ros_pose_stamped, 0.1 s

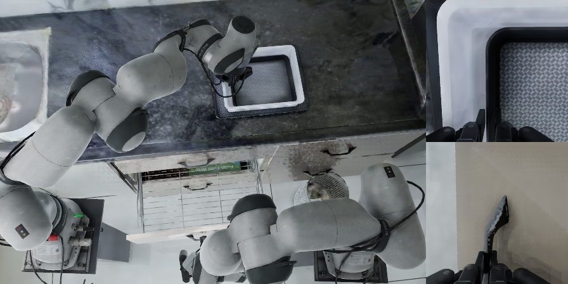R -24 0 -267, 62 8 -78, 77 13 63, 11. L 520 -85 32, -1 4 -100, 14 -99 -4, 15. Camera -148 -22 1326, 32 0 -95, 3 -100 1
right_pose: {position: {x: -0.0238, y: -0.0003, z: -0.2669}, orientation: {x: 0.611, y: 0.719, z: 0.247, w: 0.221}}
right_gripper: {position: 0.0106}
left_pose: {position: {x: 0.5205, y: -0.0851, z: 0.0324}, orientation: {x: -0.997, y: -0.068, z: 0.004, w: 0.020}}
left_gripper: {position: 0.0152}

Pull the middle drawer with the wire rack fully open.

right_pose: {position: {x: -0.0691, y: -0.0082, z: -0.2661}, orientation: {x: 0.616, y: 0.711, z: 0.254, w: 0.226}}
right_gripper: {position: 0.0000}
left_gripper: {position: 0.0159}
